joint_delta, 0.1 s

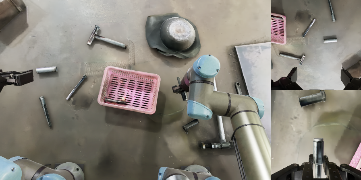R joints 82 -95 127 -122 -90 -23, 413 -228 114, 0 0 -100, -26 97 0, 22. L joints 71 -126 112 -104 -81 -16, 381 356 420, 49 0 -87, 0 100 0, 88. Camera 196 -7 973, 24 0 -97, 2 -100 0

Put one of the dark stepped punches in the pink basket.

R501500499500501496479
